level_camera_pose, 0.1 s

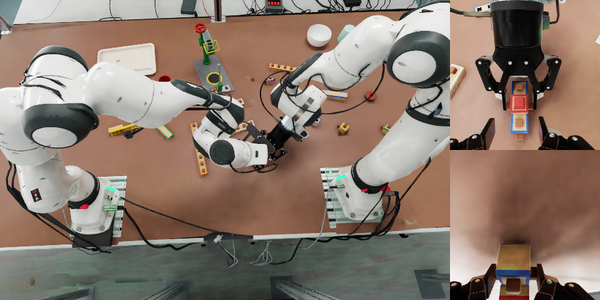R 147 1008 398, -54 71 -46, 64 0 -77, 54. L 114 924 371, 38 87 33, 65 0 -76, 58. Camera 1030, -1 92 39, 100 1 0
R537752350446571454564500423054 L528731343538587533565500424058

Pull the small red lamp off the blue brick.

R537752350446571454564500423013 L529731343538586533565500424058
